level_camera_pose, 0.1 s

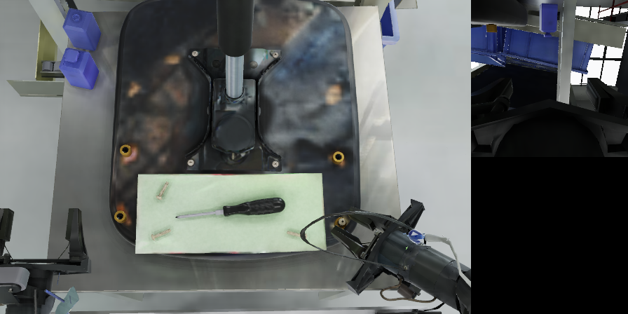R 174 829 152, -61 58 54, 65 -1 76, 23. L -290 791 156, 0 5 100, -100 3 0, 86. Camera 919, 0 95 30, 100 0 0
R544707288439558554565499576023 L428698289500505600400503500086

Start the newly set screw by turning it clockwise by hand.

R543707288438558553565500576024
